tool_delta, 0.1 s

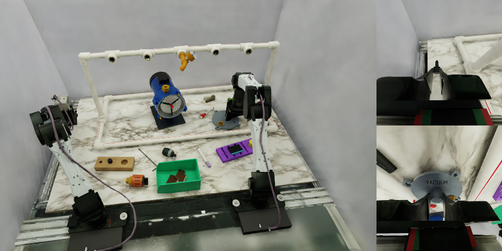R 217 852 947, 0 100 0, -10 0 -100, 28. L -585 806 912, -2 17 99, 100 0 2, 17. Camera 886, 0 70 72, 100 0 0

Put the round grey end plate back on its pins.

R495504423515499497472 L500500500500500500483
